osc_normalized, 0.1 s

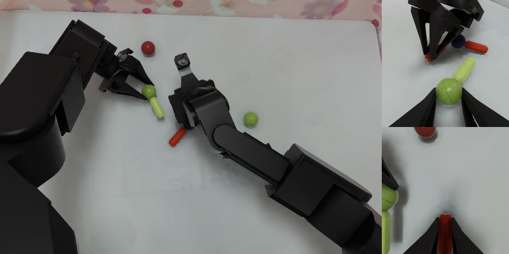R 462 37 25, 49 18 -85, 34 -94 0, 16. L 476 128 32, -41 -75 -52, -87 49 -1, 33. Camera 201 100 790, 23 -9 -97, -8 -99 7

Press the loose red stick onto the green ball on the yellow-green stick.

[0.009, -0.001, 0.010, -0.001, -0.007, 0.111, 0.98, -0.014, 0.007, -0.017, 0.015, 0.009, -0.011, 0.54]
